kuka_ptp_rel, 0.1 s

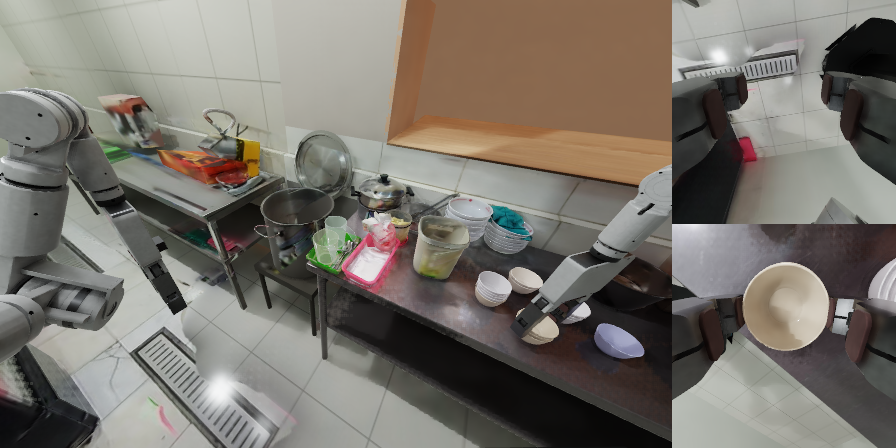R joints -46 25 -124 99 -106 105 8, 413 -580 52, 1 0 -100, 23 -97 0, 101. L joints -149 -73 112 -107 -69 148 -22, 443 440 151, -7 -3 -100, -66 -75 7, 102. Torso joints 265. Base. Camera 56 2 673, 81 -1 -59, -1 -100 1

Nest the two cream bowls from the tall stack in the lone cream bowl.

R: PTP_REL {A1 0.60, A2 0.03, A3 -0.13, A4 -0.05, A5 0.10, A6 0.50, A7 0.15}
